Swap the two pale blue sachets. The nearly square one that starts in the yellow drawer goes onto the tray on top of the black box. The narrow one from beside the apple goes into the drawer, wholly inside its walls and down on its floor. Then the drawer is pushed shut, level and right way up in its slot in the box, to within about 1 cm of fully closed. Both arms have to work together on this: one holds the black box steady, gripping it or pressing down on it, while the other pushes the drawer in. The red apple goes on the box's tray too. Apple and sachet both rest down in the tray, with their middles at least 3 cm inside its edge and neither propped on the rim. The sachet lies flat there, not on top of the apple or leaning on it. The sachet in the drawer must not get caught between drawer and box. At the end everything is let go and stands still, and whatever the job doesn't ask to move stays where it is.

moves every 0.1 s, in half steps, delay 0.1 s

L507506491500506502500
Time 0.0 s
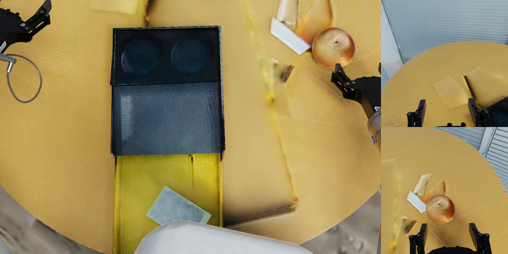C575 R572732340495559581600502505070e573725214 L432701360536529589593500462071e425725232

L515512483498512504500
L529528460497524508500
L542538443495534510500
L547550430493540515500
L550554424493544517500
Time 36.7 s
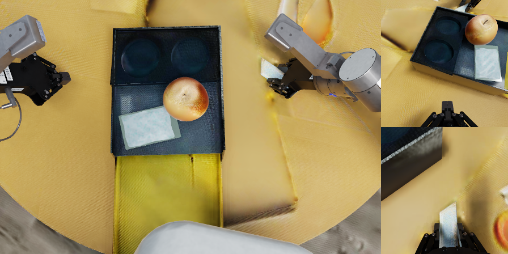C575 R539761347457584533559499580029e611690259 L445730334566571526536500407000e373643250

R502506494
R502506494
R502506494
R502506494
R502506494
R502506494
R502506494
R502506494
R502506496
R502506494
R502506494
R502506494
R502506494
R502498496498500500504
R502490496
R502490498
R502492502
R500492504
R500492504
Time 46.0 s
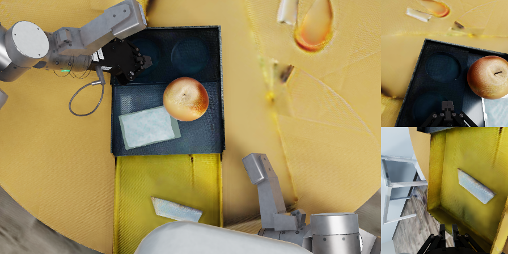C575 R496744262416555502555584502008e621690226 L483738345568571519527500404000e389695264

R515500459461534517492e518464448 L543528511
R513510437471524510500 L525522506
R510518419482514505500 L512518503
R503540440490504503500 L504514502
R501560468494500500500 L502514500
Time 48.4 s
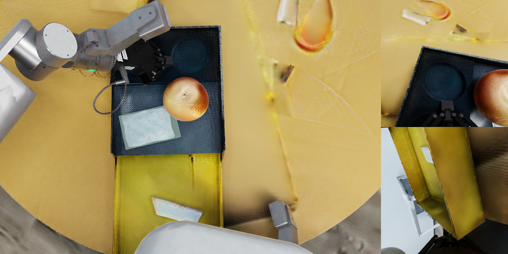C575 R498755253414550508547585475000e622689217 L489744347568571519527500404000e395699268

R500498578519508488500 L498506498
R503500584526510480500 L498506498
R501496592534512475500 L498506498
R500492600540514473500 L498506498
R496492597540516473500 L498506498
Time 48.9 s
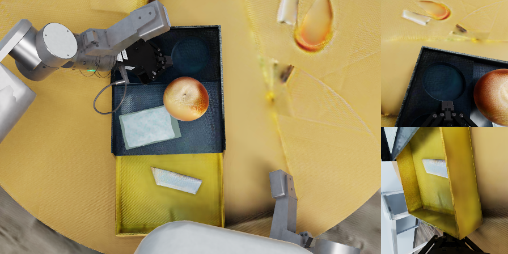C575 R500757272426562528562578490000e618696220 L489744347568570519527501404000e395699268

R491490591538514475500e454558508 L498506496
R489490587530510480500e451558514 L498506496
R491494591525512482500 L498506496
R495494583519508486500 L498506496
R494492571511504493500 L498506496
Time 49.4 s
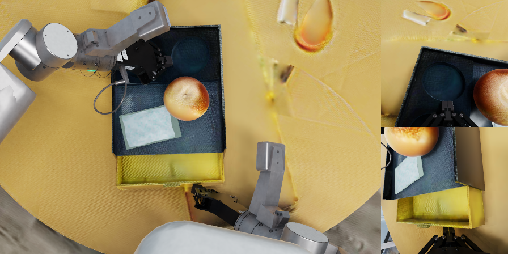C575 R498756293442564550575566502000e608707224 L489744347568570519527501404000e395699268

R500494556506502498500 L498506496
R502494546 L498506496
R503496534 L498506496
R502496528 L498506496
R501496518 L498506496
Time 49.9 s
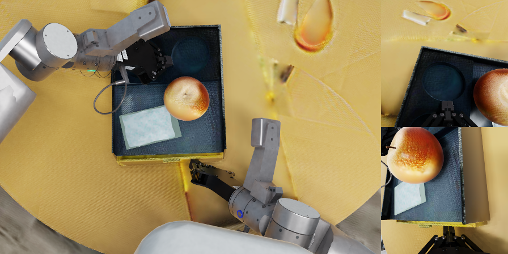C575 R498756302443564552576565503000e605710229 L489744347568570519527501404000e395699268

R501496512 L498506496
R503496508 L498506496
R502496506 L498506496
R502496506 L498506496
R502496506 L498506496
R502496504 L498506496
L498506496
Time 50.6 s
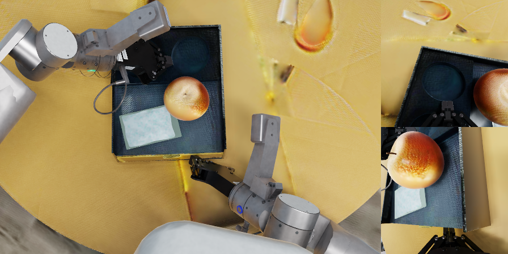C575 R498756303443564552576565504000e605710229 L489744347568570519527501404000e395699268

L498506496
L498506496
L498506496
L498506496
L498506496
R511496487 L492490495
R522494472 L485476493
R553482460494494498532 L465458491500500500514
R579470456488490499532 L451442490504498498509
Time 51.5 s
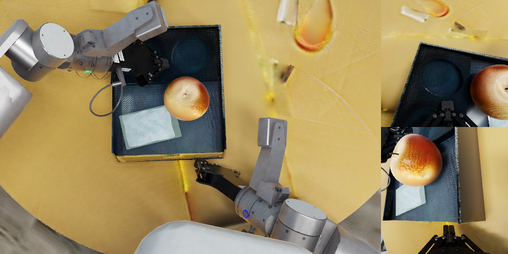C575 R505752298442565549576565503016e612702226 L484740345568571518527499404006e389694263

R592462467488490497540 L414450483504494500527
R586464469486488497535 L389462471502492500520
R563474481492492497534 L375470468502492500535
R544484493498496496520 L375472468502492502525
R515494491498496500508 L393478472502492504529e453394436
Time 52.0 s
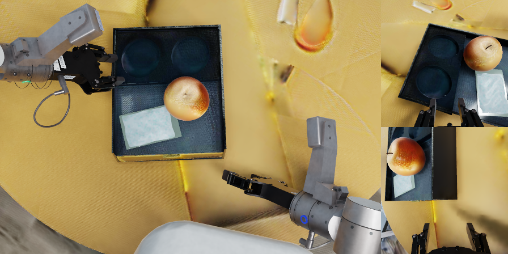C575 R521745292439569539576565503069e624685222 L456732338567570524534499406053e377679250

R506500498 L414484475502494504517e470406450
L454490482500498502509
L475496488500500502507
L481490491502500500506
L490488499
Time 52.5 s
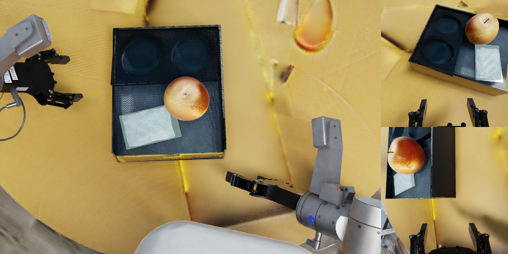C575 R521745292439569539576565504069e625683222 L445731334565572525537499407070e372668242

L502488502
L506490502
L506490504
L506490504
L506490504
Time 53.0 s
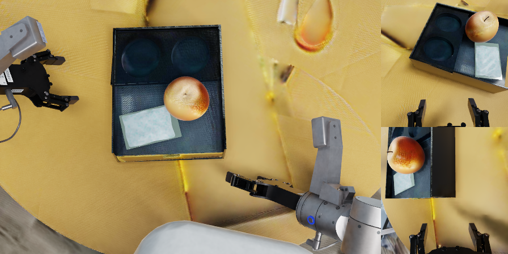C575 R521745292439569539576565504069e625683222 L445731334565572525537499407070e372670240

L504490504
L502492502
L502496502
hold
hold
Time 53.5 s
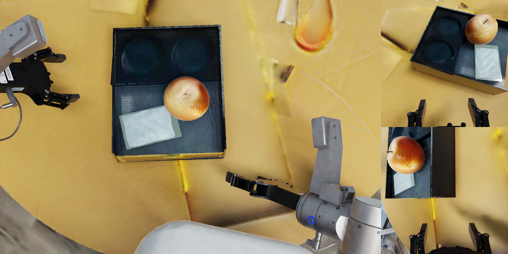C575 R521745292439569539576565504069e625683222 L446730334566571526536500407070e372670240

hold
hold
hold
hold
hold
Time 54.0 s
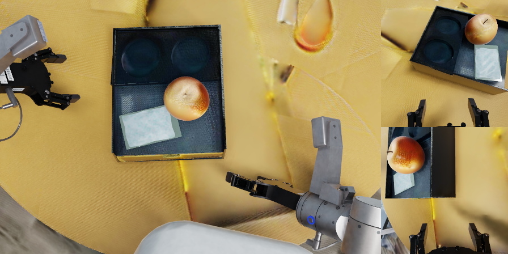C575 R521745292439569539576565504069e625683222 L446730334566571526536500407070e372669240

hold
hold
hold
hold
hold
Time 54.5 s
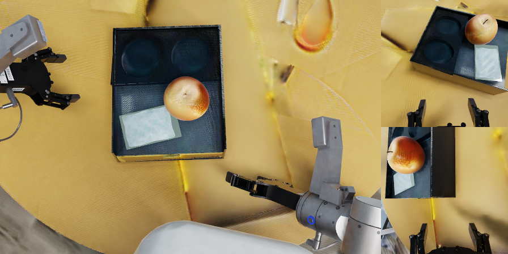C575 R521745292439569539576565504069e625683222 L446730334566571526536500407070e372669240

hold
hold
hold
hold
hold
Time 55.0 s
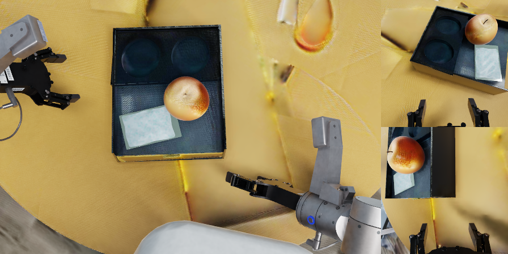C575 R521745292439569539576565504069e625683222 L446730334566571526536500407070e372669240

done
